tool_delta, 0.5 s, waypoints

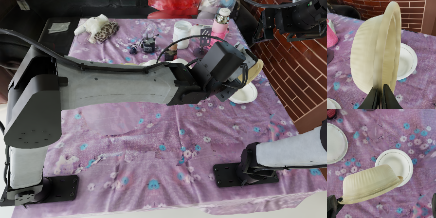R 305 253 406, -6 87 48, 99 0 11, 98. L 217 364 364, 65 43 62, 61 18 -77, 6. Camera 561, 4 83 55, 100 -5 0

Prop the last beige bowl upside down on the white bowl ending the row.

R500500500 L507460515519500552494
